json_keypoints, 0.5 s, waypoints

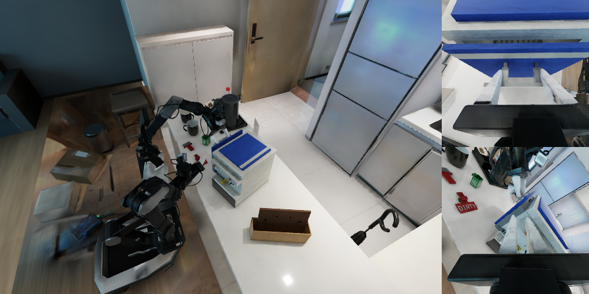R 265 -128 254, 74 65 -14, 54 -47 70, 19. L 438 -2 229, 27 -80 -54, -95 -31 0, 76. Camera 87 -825 1055, 27 66 -70, 93 -38 0
{"right": {"points": [175.6, -206.0, 271.4, 254.4, -118.6, 240.8, 275.6, -136.9, 268.1]}, "left": {"points": [406.3, 93.5, 293.1, 392.8, -17.5, 228.4, 483.9, 12.6, 228.8]}}

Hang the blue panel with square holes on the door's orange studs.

{"right": {"points": [175.4, -206.0, 271.0, 254.6, -118.8, 241.3, 275.1, -136.6, 267.9]}, "left": {"points": [411.7, 78.3, 292.8, 417.5, -26.1, 227.9, 469.4, -9.1, 228.1]}}
